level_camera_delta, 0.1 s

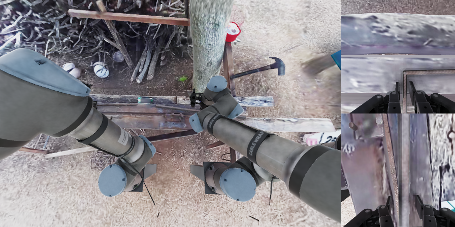R 195 733 312, 1 100 0, 15 0 99, 46. L -543 740 343, 0 100 0, 100 0 -1, 21. Camera 754, -1 93 38, 100 2 0

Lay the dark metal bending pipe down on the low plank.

R500505500500500500501 L500500500500500500501
